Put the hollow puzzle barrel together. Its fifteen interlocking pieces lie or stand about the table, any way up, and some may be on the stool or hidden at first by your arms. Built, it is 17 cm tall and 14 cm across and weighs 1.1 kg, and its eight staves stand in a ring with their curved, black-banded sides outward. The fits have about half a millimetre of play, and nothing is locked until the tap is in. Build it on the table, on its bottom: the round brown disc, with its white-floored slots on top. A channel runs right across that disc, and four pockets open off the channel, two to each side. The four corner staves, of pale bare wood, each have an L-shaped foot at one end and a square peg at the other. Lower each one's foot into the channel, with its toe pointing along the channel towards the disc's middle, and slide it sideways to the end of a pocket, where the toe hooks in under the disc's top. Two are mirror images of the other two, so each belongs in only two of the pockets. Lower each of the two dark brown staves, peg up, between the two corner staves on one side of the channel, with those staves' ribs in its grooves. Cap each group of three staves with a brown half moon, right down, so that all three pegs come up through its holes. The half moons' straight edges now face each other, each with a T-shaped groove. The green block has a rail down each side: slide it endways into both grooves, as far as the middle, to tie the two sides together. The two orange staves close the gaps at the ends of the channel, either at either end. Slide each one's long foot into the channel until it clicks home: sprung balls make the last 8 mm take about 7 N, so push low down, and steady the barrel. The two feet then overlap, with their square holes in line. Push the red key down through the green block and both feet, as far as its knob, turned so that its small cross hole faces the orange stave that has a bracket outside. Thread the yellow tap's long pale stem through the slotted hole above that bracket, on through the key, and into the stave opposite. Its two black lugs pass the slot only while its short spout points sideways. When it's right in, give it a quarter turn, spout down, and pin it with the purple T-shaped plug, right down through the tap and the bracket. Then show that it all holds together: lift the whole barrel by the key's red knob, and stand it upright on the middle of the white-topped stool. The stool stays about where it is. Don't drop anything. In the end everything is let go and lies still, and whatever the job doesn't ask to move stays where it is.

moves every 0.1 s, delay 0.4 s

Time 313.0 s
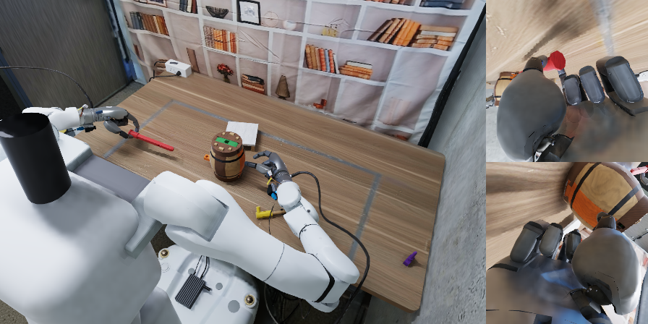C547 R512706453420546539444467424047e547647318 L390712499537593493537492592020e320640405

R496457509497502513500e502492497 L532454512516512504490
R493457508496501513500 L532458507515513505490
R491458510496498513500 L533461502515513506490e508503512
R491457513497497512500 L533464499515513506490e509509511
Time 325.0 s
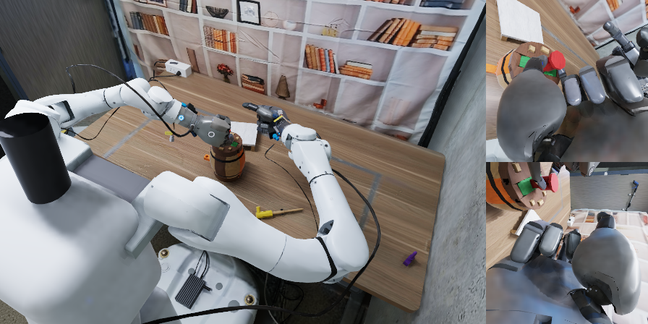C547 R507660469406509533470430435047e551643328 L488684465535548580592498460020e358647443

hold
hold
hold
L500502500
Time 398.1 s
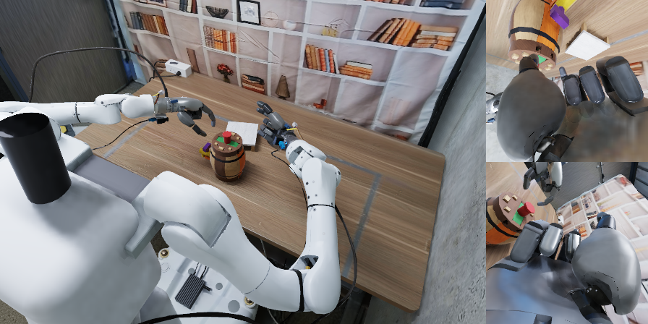C547 R516653460419470551498415448047e538660318 L470687474546586477542501591048e335642428

L508491496496500493500
L507493497497499494500
L506494497498500496500
L506497496497500495500
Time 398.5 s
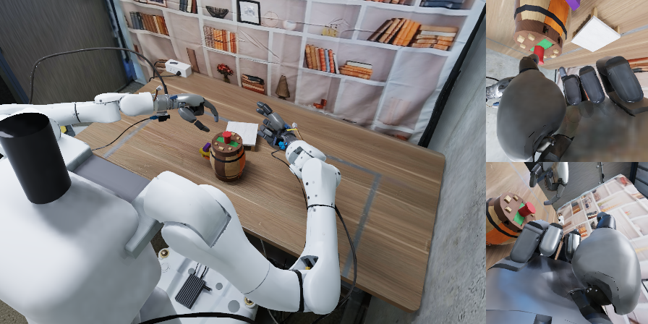C547 R516654460419470551498415448047e538660317 L473681472554580474544500590048e335644426

L507499497497500494500
L507502497497500494500
L506502497497500495500
L503502497498500498500
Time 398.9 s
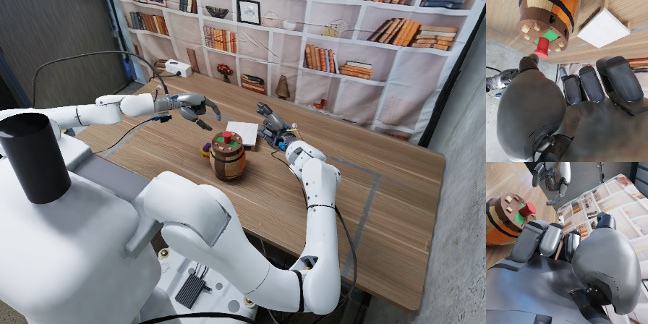C547 R516654460420470551498415448047e538660317 L476679471559575471543500590048e336647425

L501501499
L501500499
hold
L507508496
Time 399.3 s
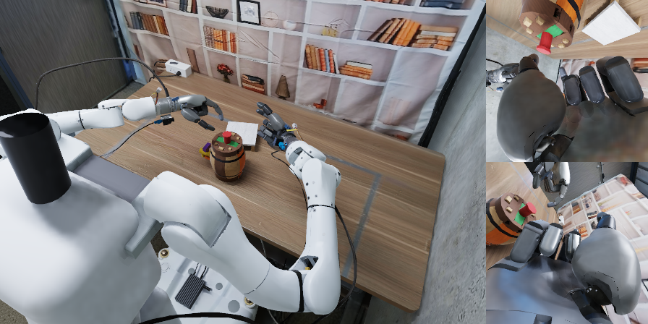C547 R516654460420470551498415448048e538660317 L478680471564571469543500590048e337650424

L513515493
L511511494
L510509495
L510509496
L509510495
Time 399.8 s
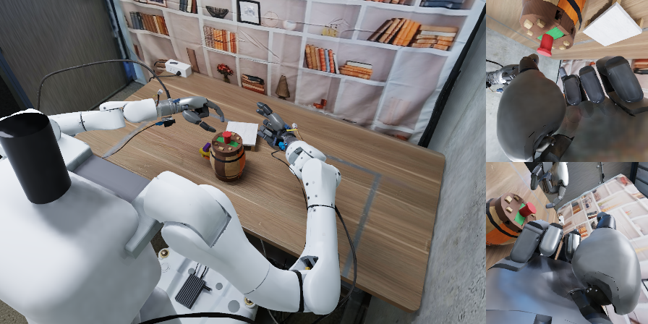C547 R516654460420470551498415448048e538660317 L480683469563571469543500590048e338652424

L508508496
L507506498
L506505498
L505505498
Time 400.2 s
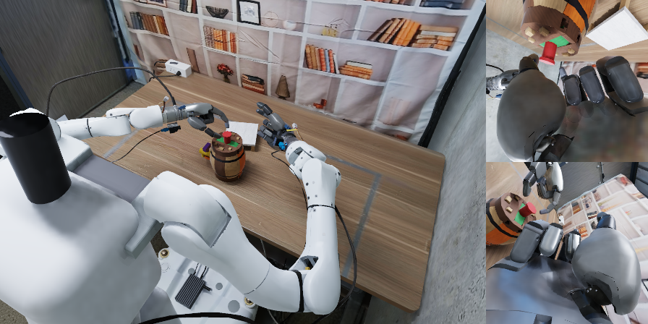C547 R516654460420470551498415448048e538660317 L484687467563571469544501590048e341656424

L505505498
L505505498
L505504499
L503502500500501500460
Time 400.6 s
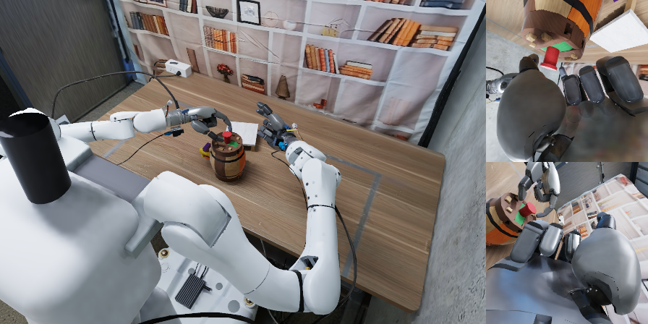C547 R516654460420470551498415448048e538660317 L486689466563571469543501590048e343658423

L501500501500501500460
L501499501500500500483
L501499501500500500483
L500499501500500500483
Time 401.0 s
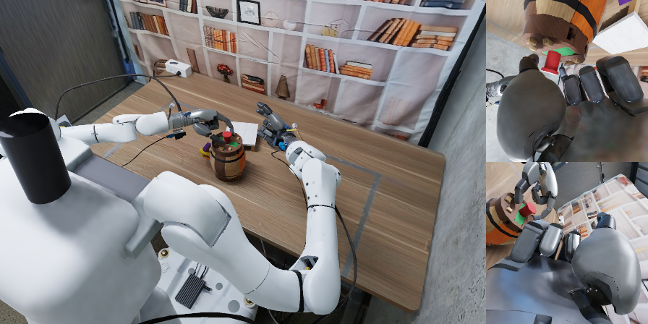C547 R516654460420470551498415448048e538660317 L487691465563571468544501590020e344659423

hold
hold
hold
hold
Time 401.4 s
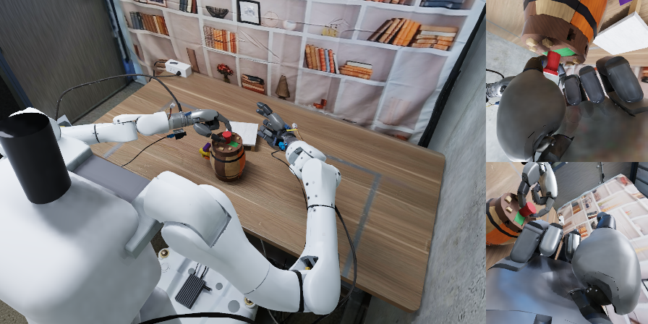C547 R516654460420470551498415448048e538660317 L487691465563571468544501590020e345659423

L500494500
L500488500
L500482500
L502474500
L503464500502501497490
L505456500503501496490
L505452501503500497490
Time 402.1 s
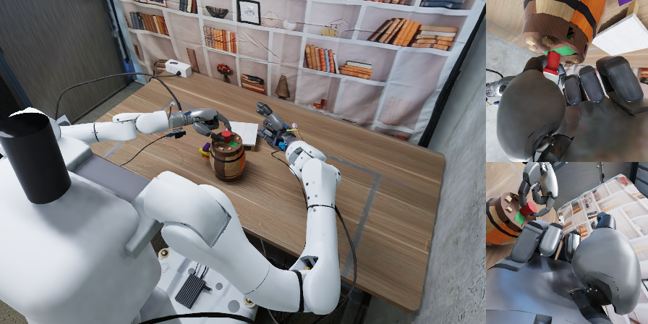C547 R516654460420470551498415448048e538660317 L487691465562571467544503590020e344659424

L504451502503500497490
L508457515503501497490
L511466528503501497490
L509476525503500497490
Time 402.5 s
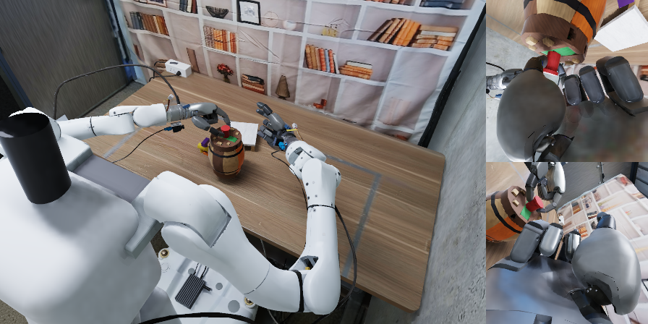C547 R516654460420470551498415448048e538660317 L486681465561571467543505590020e344656426

L510482525503500497490
L513487527502501497490
L511488527502501497490
L511486530502500498490
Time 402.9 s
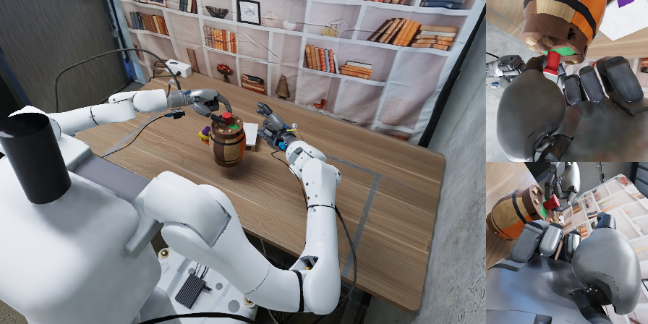C547 R516654460420470551498415448048e538660317 L488673472562572467543504590020e346655430

L513486532502501498490
L512485527502501497490
L512484529503500497490
L514486532502501497490
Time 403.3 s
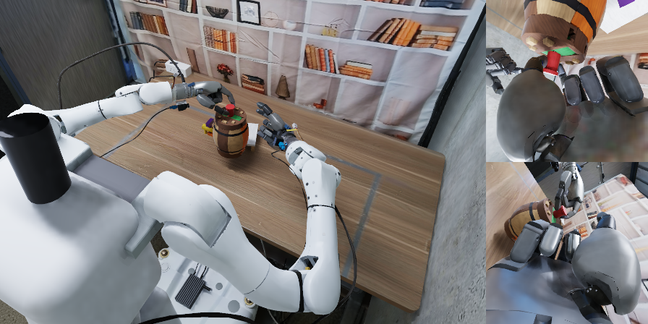C547 R516654460420470551498415448048e538660317 L491673483561572467543504590020e352655434

L512485526502501497490
L511484527502500497490
L512484528502500497490
L510485521502500498490
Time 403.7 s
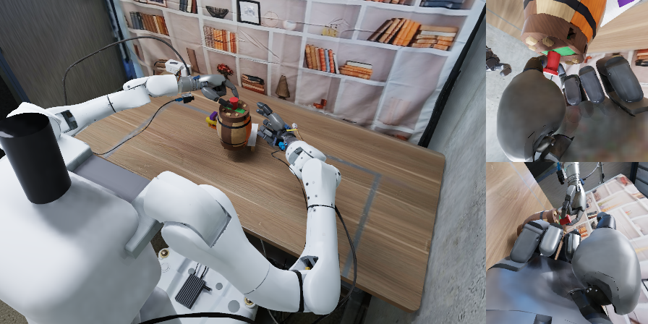C547 R516654460420470551498415448048e538660317 L494673493561572467544504590020e358654438

L509485519502501498490
L510486517502501497490
L510486517502500497490
L508490512502501497490
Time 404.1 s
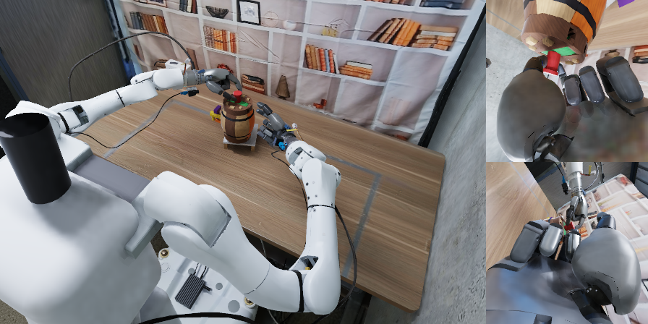C547 R516654460420470551498415448048e538660317 L496673505562572468543504590020e366653442

L507493506502501497490
L506495503501501497490
L505494503501501497490
L505492502502500497490
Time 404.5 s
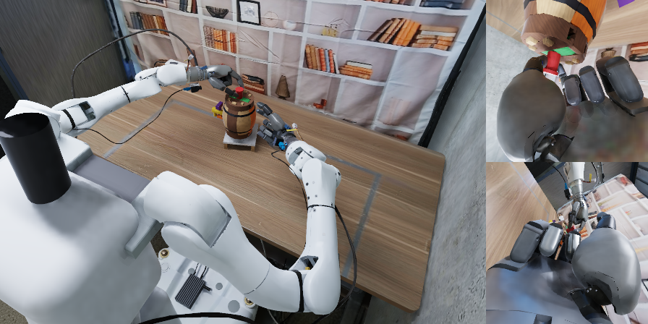C547 R516654460420470551498415448048e538660317 L498674511562572468543503590020e371652444

L505491501502500497490
L505492500502501497490
L505494499501501497490
L505491499
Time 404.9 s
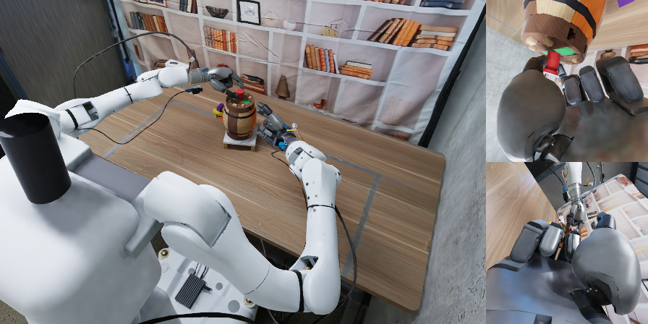C547 R516654460420470551498415448048e538660317 L498678512561572468543504590020e373652445

L505488499501501497490
L505488499501501497490
L505488499
L505487499
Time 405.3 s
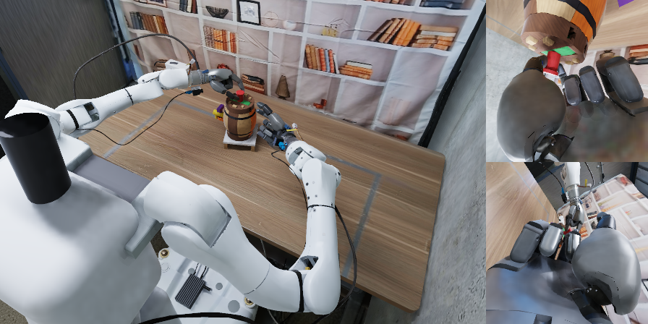C547 R516654460420470551498415448048e538660317 L498679513562572468543503590020e373653445

L504487499
L504489499
L503490500
L501493501
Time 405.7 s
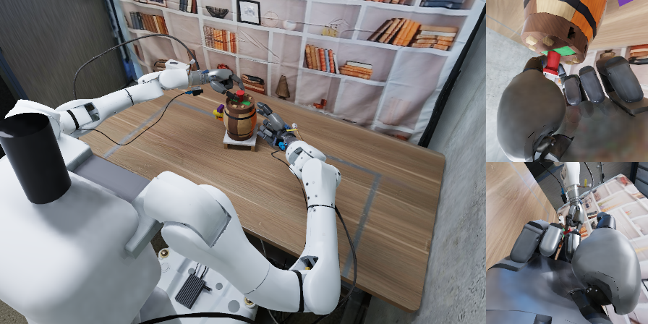C547 R516654460420470551498415448048e538660317 L499679512562572467544503590020e373653445

L501495501
L500498500
hold
hold
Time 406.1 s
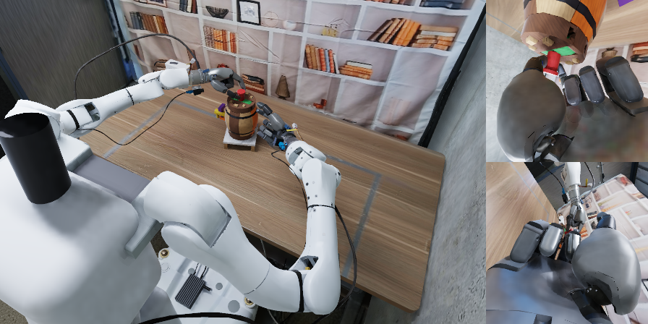C547 R516654460420470551498415448048e538660317 L500677512563571468544502590020e373653445

hold
hold
hold
hold
